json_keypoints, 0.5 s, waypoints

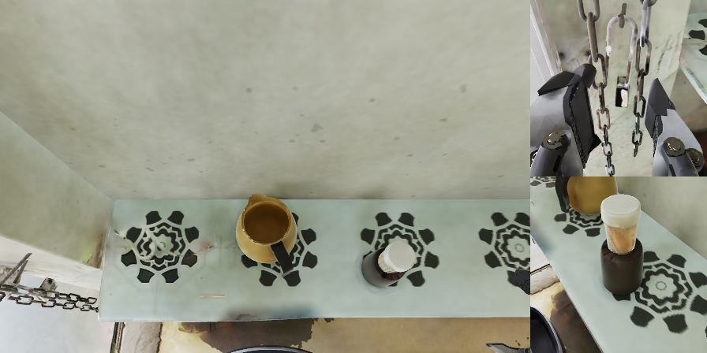R 225 -339 196, 57 81 -11, 82 -57 0, 120. L 154 505 110, 99 -17 -4, -17 -99 0, 30. Camera 188 16 762, 41 1 -91, 0 -100 -1
{"right": {"points": [156.5, -437.2, 209.0, 167.2, -299.2, 195.5, 282.3, -379.5, 195.6]}, "left": {"points": [35.8, 525.1, 115.0, 149.9, 480.5, 110.2, 158.2, 529.9, 110.2]}}

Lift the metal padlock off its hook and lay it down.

{"right": {"points": [156.5, -437.1, 209.0, 167.1, -299.1, 195.5, 282.4, -379.6, 195.7]}, "left": {"points": [96.8, 516.1, 14.2, 209.7, 470.6, -0.6, 218.4, 519.4, -0.8]}}
